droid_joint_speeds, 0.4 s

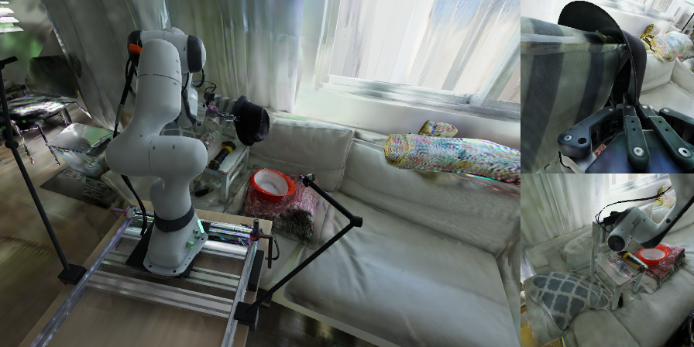R joints 11 43 8 -105 -90 106 -56, 673 -15 460, 41 -85 -32, -80 -51 32, 4. Camera -488 -376 1135, 74 16 -65, 21 -98 0

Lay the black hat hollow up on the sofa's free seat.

[-0.15, -0.28, -0.12, -0.39, -0.19, 0.19, 0.12, 1.00]
